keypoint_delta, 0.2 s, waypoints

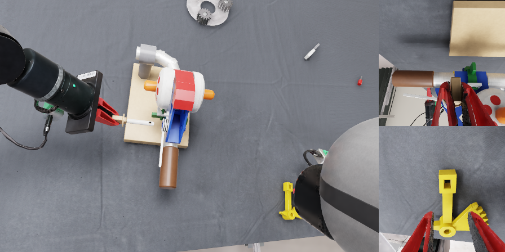R 449 643 76, -28 95 -11, 95 26 -16, 30. L -21 530 196, 63 77 -3, 4 1 100, 9. Camera 700, 22 92 33, 97 -24 0

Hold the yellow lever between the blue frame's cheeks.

R496512512502497484494495486 L500500500499500491500500509
